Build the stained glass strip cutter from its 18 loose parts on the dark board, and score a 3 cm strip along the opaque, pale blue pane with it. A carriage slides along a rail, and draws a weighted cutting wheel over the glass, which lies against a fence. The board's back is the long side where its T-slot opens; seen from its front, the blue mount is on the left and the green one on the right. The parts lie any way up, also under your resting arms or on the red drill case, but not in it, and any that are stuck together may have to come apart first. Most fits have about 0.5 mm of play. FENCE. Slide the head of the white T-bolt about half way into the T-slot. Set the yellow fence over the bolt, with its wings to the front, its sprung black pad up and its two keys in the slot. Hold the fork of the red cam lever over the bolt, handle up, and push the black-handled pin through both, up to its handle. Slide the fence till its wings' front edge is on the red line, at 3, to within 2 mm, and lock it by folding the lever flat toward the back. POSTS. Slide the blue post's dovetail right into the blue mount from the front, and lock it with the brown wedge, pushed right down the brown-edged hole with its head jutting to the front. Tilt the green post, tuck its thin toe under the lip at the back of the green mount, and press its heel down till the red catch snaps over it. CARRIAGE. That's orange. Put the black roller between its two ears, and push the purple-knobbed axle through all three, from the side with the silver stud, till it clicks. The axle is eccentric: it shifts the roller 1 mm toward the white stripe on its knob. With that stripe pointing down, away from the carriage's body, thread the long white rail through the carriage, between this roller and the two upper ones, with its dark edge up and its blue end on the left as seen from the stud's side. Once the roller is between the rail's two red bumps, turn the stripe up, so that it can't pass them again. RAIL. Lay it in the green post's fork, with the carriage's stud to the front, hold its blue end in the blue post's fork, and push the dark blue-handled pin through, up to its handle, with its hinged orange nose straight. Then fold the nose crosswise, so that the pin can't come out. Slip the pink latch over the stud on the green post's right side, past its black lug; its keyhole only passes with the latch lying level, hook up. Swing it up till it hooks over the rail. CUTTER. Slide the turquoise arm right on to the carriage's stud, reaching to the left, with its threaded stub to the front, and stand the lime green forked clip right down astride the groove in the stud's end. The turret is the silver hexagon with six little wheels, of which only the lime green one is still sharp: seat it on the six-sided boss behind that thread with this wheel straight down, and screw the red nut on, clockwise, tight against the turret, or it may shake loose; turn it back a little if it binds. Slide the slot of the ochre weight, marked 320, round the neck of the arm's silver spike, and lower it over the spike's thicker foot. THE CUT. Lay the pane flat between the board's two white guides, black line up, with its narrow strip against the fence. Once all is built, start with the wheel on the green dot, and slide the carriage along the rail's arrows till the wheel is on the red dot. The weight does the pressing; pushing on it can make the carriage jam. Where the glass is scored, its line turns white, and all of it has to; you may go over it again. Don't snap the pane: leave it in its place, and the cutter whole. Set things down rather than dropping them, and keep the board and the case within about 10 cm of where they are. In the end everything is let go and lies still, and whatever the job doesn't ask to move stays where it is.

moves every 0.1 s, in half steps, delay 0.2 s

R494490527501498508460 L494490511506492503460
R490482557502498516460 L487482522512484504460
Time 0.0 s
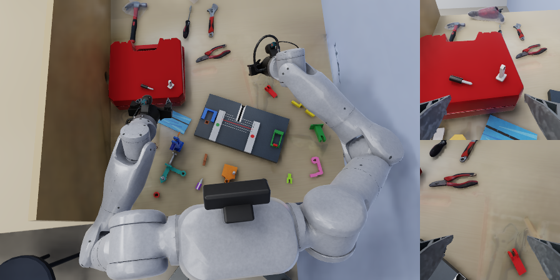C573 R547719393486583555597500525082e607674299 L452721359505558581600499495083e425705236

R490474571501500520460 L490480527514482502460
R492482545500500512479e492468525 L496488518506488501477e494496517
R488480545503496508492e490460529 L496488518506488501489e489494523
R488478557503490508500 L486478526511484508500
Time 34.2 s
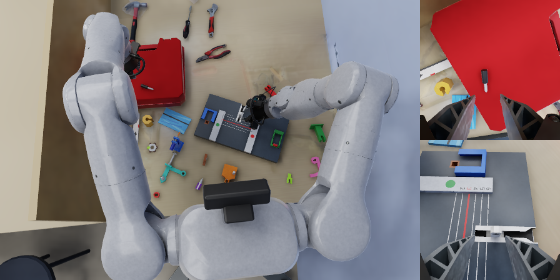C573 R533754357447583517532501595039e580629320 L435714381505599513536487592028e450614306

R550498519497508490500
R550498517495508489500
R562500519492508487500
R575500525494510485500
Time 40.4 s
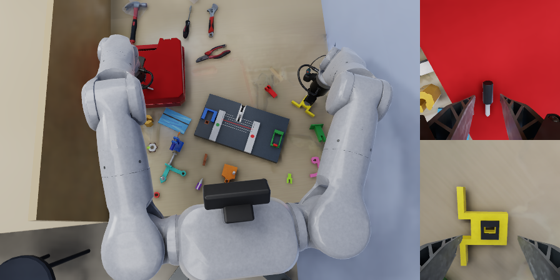C573 R603755376501600501562499579061e583639320 L436737381505599514529486595028e451627311

L500512502
L500514500
L500514502
L499508504502502500472
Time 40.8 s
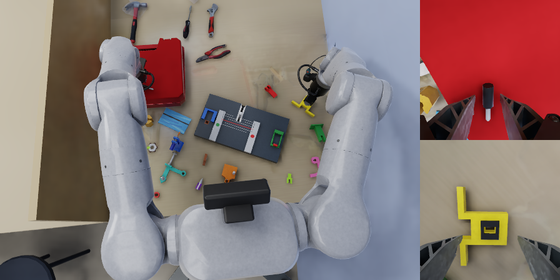C573 R603755376501600501562499579061e583639320 L436739381504599513529486595028e451629312

L500504502502502500472
L498500500500500500485
L498500498500500500489
L498500498500500500489
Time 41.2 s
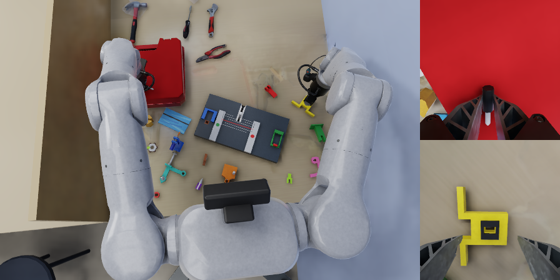C573 R603755376501600501562499579061e583639320 L436740382504599514530485594012e451630312

L498500500500500500489
hold
hold
hold
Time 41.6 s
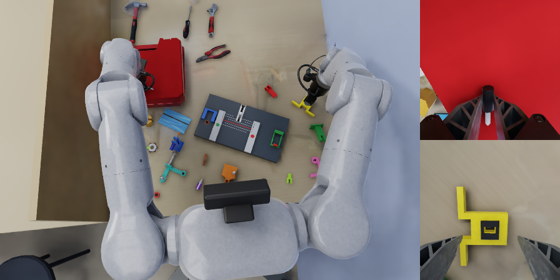C573 R603755376501600501562499579061e583640320 L436740382505599514530485594012e451629312

hold
R500516500 L500474500
R498530498 L500450500
R496534497 L526460489500494500490
R496530499 L554488473500490500490
R496526499 L572504462500488500490
R496518499 L548500476500494500490
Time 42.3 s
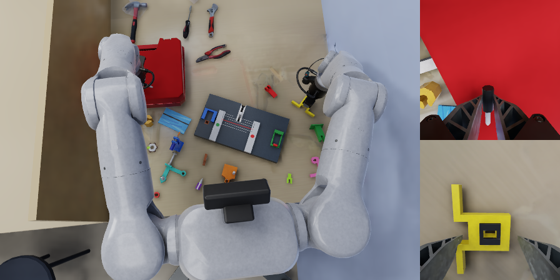C573 R603760375501600500562499579061e583644321 L439735380504599514527485595012e453624310

R496508501500500500460 L546500476500494500490
R495500503500500500460 L555504471500488500490
R493500503500500500460 L572506462498488498490
R493500503500498500460 L547502478e537484493
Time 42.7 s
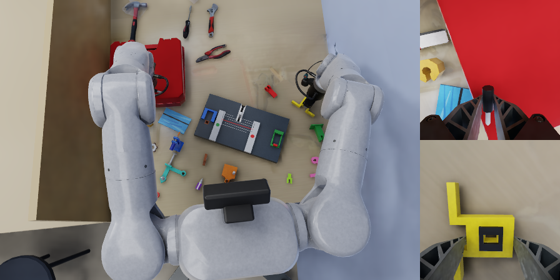C573 R604763375501600500562499578048e583646321 L450736373502599514518486597012e460617309

R493500503500498500460 L546504478500494500490e537486493
R496500501 L551506471502490502490
L568510461500488500490
L546504476500494500490
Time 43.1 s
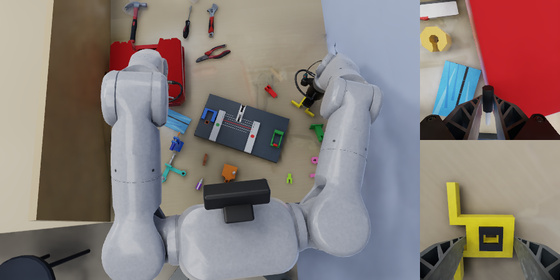C573 R603763375501600500562499579048e582647321 L459737368501599515512485598012e466614307

L546504476500494498490
L555506471500488500490
L570512461500490500490
L546506478e499492496
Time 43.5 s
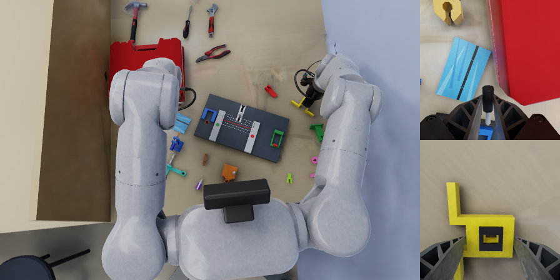C573 R603763375501600500562499579048e582647321 L468738363500599515504485599011e471612306

L544506474498494500490e490494499
L557508472500486498490
L572512462500488498490
L544506474
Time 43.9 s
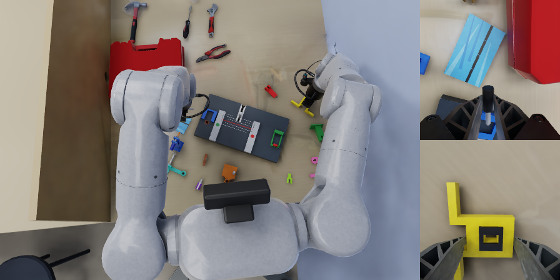C573 R603763375501600500562499579048e582647321 L478740357498599515497485599011e472610305

L544506476500494498490e494502501
L555510471500488500490e491504505
L573514458498488498490
L548510472498494498490
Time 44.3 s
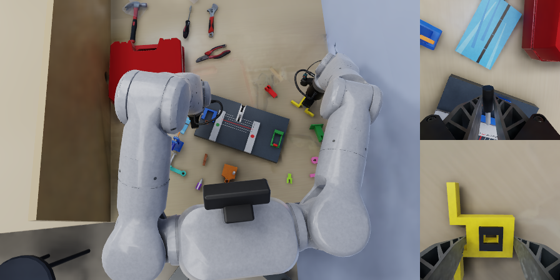C573 R603763375501600500562499579048e582647321 L488742352497599516490484598011e475610304

L544510472498494498490
L553514469500490500490e497516510
L569518457498490500490e498524512
L549512469499492496490
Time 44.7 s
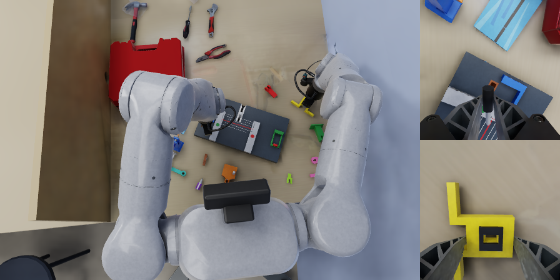C573 R603763375501600500562499579048e582647321 L497744346496599516483484597011e476612305

L546512474498494498490
L553518469500490500490
L566522461500490500490e508538515
L544514472e488534516
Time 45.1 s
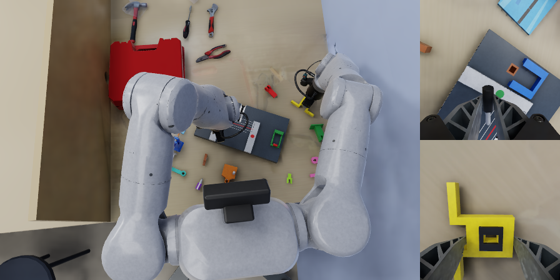C573 R603763375501600500562499579048e582647321 L507747340496599515476485596011e476616307

L540518477497494495490
L533524482500492498490
L533526478
L529520482498498500490e490538513
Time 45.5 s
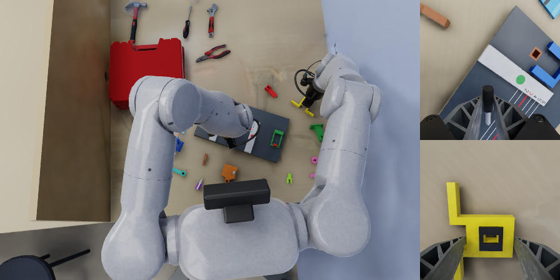C573 R603763375501600500562499579048e582647321 L516752335495599515469484594011e477623309

L522514487e480540515
L522514487498496498490
L516510490
L509508495
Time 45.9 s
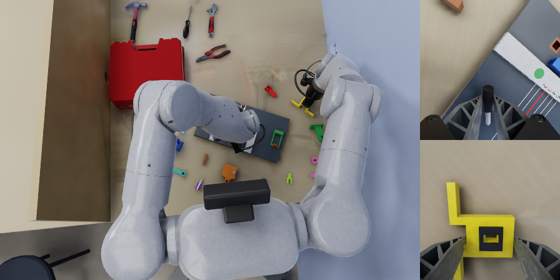C573 R603763375501600500562499579048e582647321 L520755333494599515468484594011e477628311

L504508499e481524507
L504510499e477528509
L507510495
L505510497
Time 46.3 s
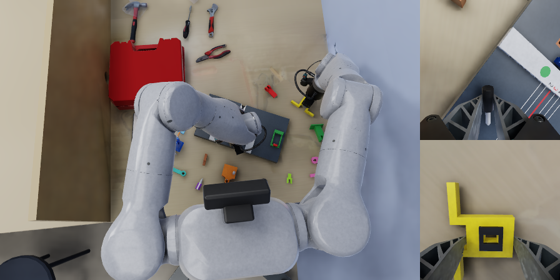C573 R603763375501600500562499579048e582647321 L521757332494599515468484593012e476631312

L502508500
L502506500
Le493508503
Le492506503
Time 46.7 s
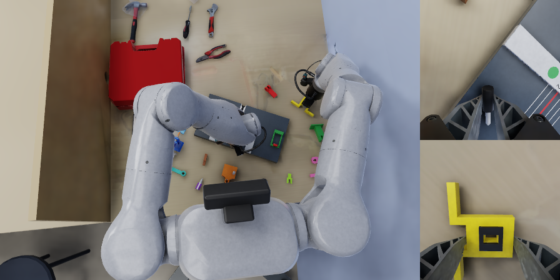C573 R603763375501600500562499579048e582647321 L521758332495599514468485593012e475634313

hold
hold
hold
R500454500
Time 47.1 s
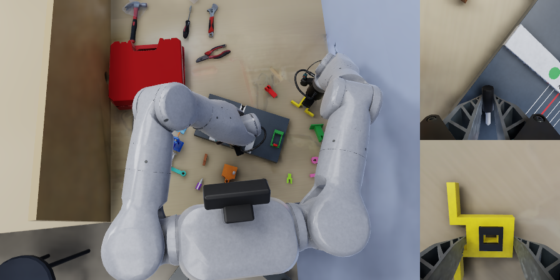C573 R603763375501600500562499579048e582645321 L521759332495599514468485593012e474635313

R500410502
R503426510
R501470508
hold
R504498501
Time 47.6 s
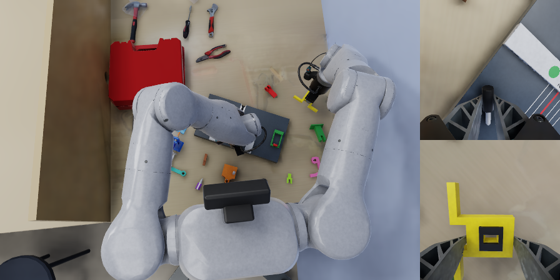C573 R602751375501600500562499579048e583636320 L522759332495599514468485593012e474635313

R504498503
R504498503
R504500503
hold
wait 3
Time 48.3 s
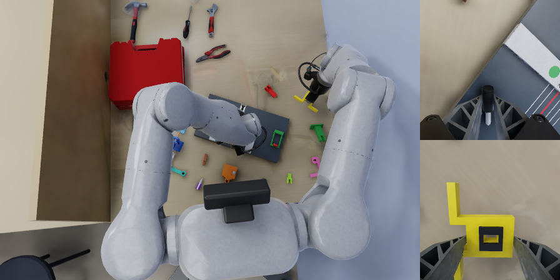C573 R603751375501600500562499579048e582635320 L522759332495599514468485593012e474635313

R471496494500498500490 L500500500500498500515
R441494486500494500490 L500500500500498500515
R421490485500490502490 L500500500500500500512
R419488487500490502490 L498500500501500490500
R421490485500490502490 L498500500503502480500
R421490485500490502490 L492498497503502478500
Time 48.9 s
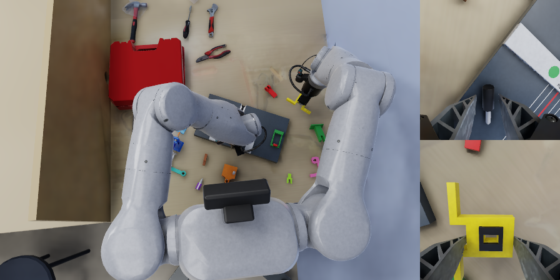C573 R593751373502600500558499581048e578630320 L522759332496599515467485593025e473635313

R421490485500490502490 L490498497503500478500
R419490485502490502490 L490498497503500478500
R421490485500490500490 L490500499503500480500
R424490483500490500490 L490500499503500480500
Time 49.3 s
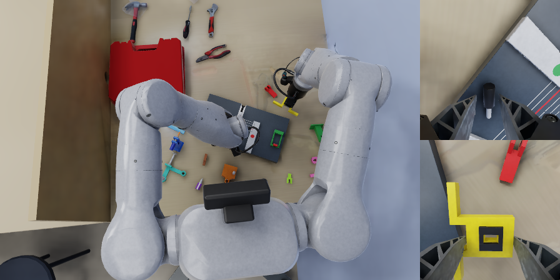C573 R578749370501600500553499585048e572625320 L522758332513598518467488593025e464635313

R421492485500488502490 L490500497503500478500
R422492483500490502490 L491502495501502478500
R422490483500490500490 L491502495501502478500
R422490481500490500490 L490502497503500478500
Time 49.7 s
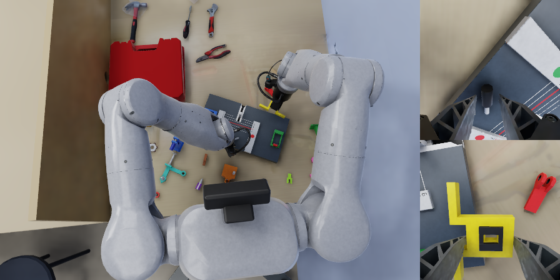C573 R564748366501600501547499588048e566621320 L522757332529594520466490594025e455635313

R422492483500490502490 L491504495503500480500
R424492483500490502490 L491504495503500480500
R428492484500490500490 L490502497503500480500
R434492485500490500490 L490502497501500482500
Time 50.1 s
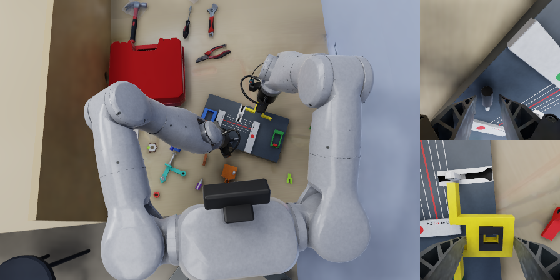C573 R550746363501600501542499591048e559618319 L522757332544587522466493594025e447637312

R449494489500492500490 L492504497500500488500
R463504491 L492504497502500488500
R469512492500496500490 L494502499502500488500
R471516492 L492504499499498490500
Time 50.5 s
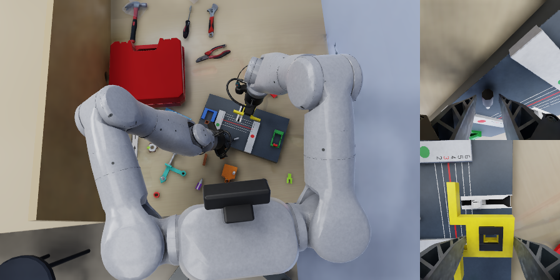C573 R539745361502600501537498593048e554617318 L521757332555581523467495594025e442640311

R475512494 L496502499501500492500
R480510495500498502490 L494502497501500494500
R482508496 L496502499501500494500
R484506496500496502490 L496502499
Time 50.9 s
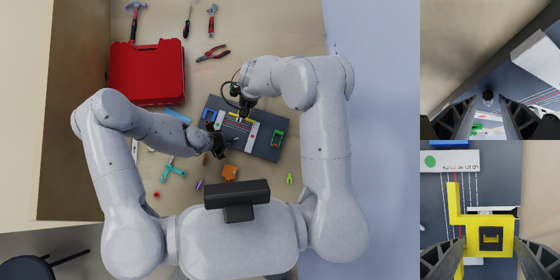C573 R534747360502600501535498593048e551619319 L521757332560576524467497594025e439642310

R482506496 L496502499501500496500
R486506496
R490504499 L494502499502500484500
R494500499 L494500499504502470500
